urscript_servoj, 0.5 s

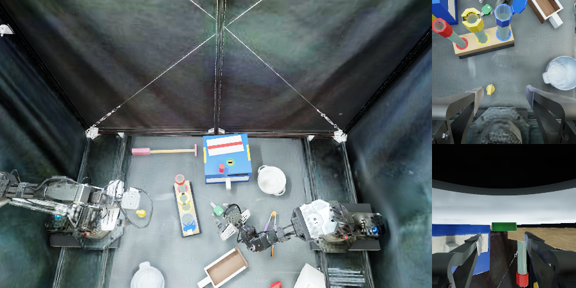R joints 14 30 35 74 -57 -25, 59 -18 25, 66 63 -41, -69 73 0, 56. L joints -6 -48 35 3 78 -7, -7 283 268, 0 -41 -91, -100 0 0, 58. Camera -223 13 1228, 44 -1 -90, 1 -100 2
servoj([0.2511, 0.5243, 0.6129, 1.2931, -0.9966, -0.4386]) # right
rq_move(20) # right
servoj([-0.0988, -0.8335, 0.6186, 0.0467, 1.3671, -0.1161]) # left
rq_move(13) # left

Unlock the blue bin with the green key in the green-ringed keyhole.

servoj([0.2535, 0.5753, 0.6035, 1.2703, -1.0112, -0.3807]) # right
rq_move(19) # right
rq_move(9) # left
